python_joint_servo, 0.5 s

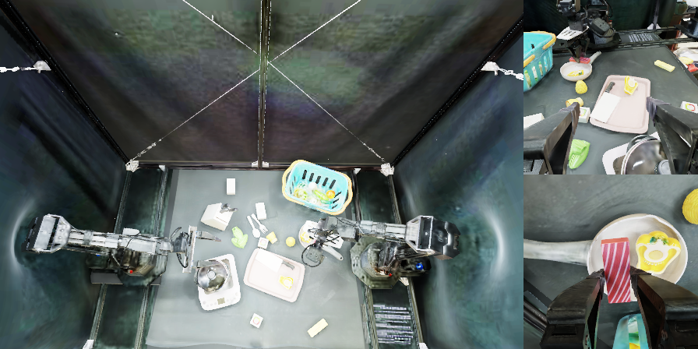R joints -19 -10 46 0 54 -80, 82 -239 64, 0 -1 -100, 47 88 -1, 23. L joints 1 -37 72 7 -24 -3, 0 145 210, -4 -98 -19, -100 5 -3, 68. Camera -198 13 1262, 43 -2 -90, 1 -100 2
right.servo_j([-0.328, -0.183, 0.804, -0.001, 0.945, -1.392])
right.gripper.move(0.023)
left.servo_j([0.025, -0.653, 1.249, 0.114, -0.427, -0.047])
left.gripper.move(0.068)

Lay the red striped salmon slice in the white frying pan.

right.servo_j([-0.352, -0.086, 0.850, 0.007, 0.799, -1.370])
right.gripper.move(0.012)
